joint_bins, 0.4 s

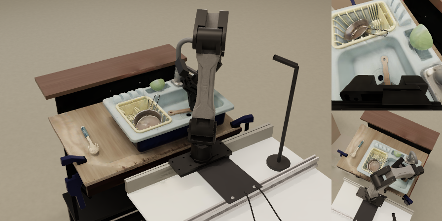R joints -39 103 61 -61 -32 -112, 240 -123 45, 19 54 -82, 93 -36 -1, 18. Camera -832 593 911, 72 -40 -57, -49 -87 0

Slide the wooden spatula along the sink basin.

127 127 139 118 122 134 0
